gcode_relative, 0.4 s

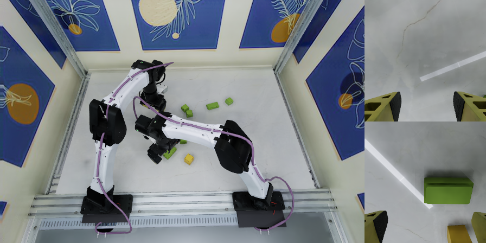R 201 72 67, 2 3 -100, 75 -66 0, 82. L 402 124 107, -2 0 -100, -43 -90 1, 50. Camera -112 -6 851, 51 0 -86, -2 -100 -1

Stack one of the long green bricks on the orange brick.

T1 G91 G1 X8.7 Y-7.7 Z-19.2 A-0.6 B0.3 C0.5 S82.5
T2 G91 G1 X1.0 Y2.5 Z3.2 A-0.1 B0.0 C7.9 S50.5
